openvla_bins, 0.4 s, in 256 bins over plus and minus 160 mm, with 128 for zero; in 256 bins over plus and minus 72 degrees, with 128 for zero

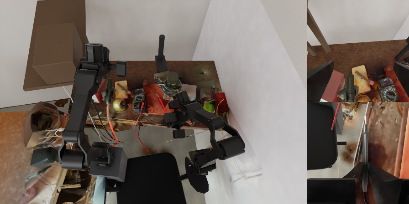R 90 115 999, -41 35 84, -11 -93 34, 6. L -195 -167 820, 6 -39 92, 100 9 -2, 86. Camera 949, 2 -47 -88

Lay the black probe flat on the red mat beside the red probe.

122 119 109 128 134 139 0 128 128 128 128 128 128 255
